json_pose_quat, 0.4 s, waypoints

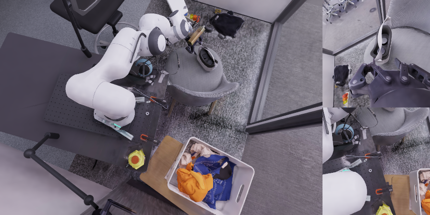R 340 661 -60, 65 -9 -76, -43 -86 -26, 70. Camera 266 -134 1094, -7 24 -97, 96 26 0
{"arm": {"position": [0.340, 0.661, -0.060], "rotation": [0.047, -0.902, 0.256, -0.346], "gripper": 0.070}}

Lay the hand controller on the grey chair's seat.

{"arm": {"position": [0.328, 0.666, -0.046], "rotation": [0.051, -0.906, 0.249, -0.340]}}
